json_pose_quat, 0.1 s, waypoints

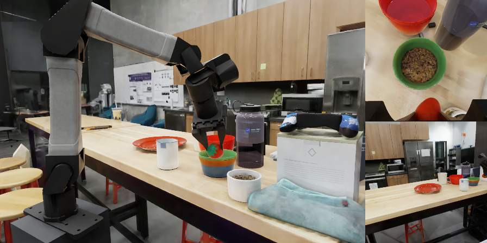R 295 -236 109, 59 4 -81, 23 -96 13, 34. Camera -265 -484 263, 84 52 -13, 52 -85 -3
{"arm": {"position": [0.295, -0.236, 0.109], "rotation": [0.024, 0.941, 0.130, 0.311], "gripper": 0.034}}

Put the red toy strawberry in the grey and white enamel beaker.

{"arm": {"position": [0.301, -0.211, 0.156], "rotation": [0.016, 0.941, 0.133, 0.311], "gripper": 0.024}}
